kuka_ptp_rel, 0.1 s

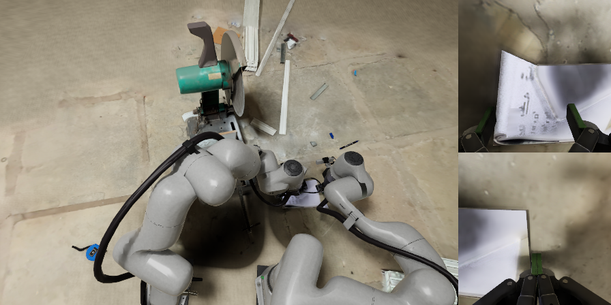R joints 70 -79 -102 -134 -90 107 6, 420 -442 15, 0 0 -100, 32 -95 0, 0. L joints -22 39 -27 -116 35 160 -92, 389 -281 12, 7 -19 -98, 32 -93 20, 91. Camera -87 -2 1233, 48 2 -87, 8 -100 2

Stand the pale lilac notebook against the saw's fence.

R: GRIP(0.4)
L: PTP_REL {A1 0.06, A2 -0.06, A3 0.06, A4 -0.20, A5 0.03, A6 0.16, A7 0.01}
